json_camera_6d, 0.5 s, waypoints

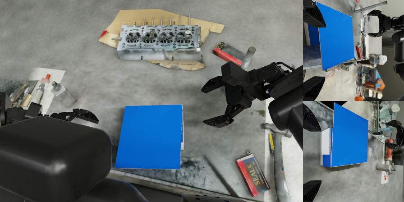R 164 22 761, -64 32 70, 4 -89 45, 105. L -175 123 745, 94 29 17, -20 88 -42, 105. Camera 855, -14 -45 -88
{"right": {"position": [0.164, 0.022, 0.761], "rotation": [-0.766, -0.318, -0.559, 0.042, -0.892, 0.450], "gripper": 0.105}, "left": {"position": [-0.175, 0.123, 0.745], "rotation": [0.273, -0.364, -0.890, -0.202, 0.883, -0.423], "gripper": 0.105}}

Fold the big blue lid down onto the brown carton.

{"done": true}
